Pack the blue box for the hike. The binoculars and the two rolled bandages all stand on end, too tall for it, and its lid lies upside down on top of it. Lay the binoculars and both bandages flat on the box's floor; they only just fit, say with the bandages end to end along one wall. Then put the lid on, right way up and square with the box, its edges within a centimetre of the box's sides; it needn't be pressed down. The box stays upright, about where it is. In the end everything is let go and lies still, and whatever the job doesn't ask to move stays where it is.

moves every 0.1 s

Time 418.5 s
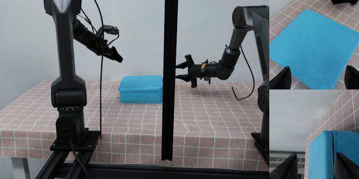C519 R542582543424518563525597502040 L481563521568561542552500415055

hold
hold
hold
hold
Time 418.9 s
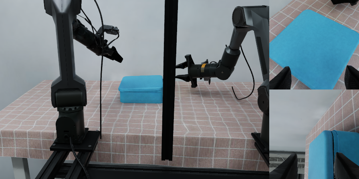C519 R542582543424518563525597502040 L481563521568561542552500415055

hold
hold
hold
hold
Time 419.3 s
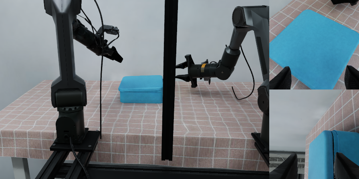C519 R542582543424518563525597502040 L481563521568561542552500415055

done
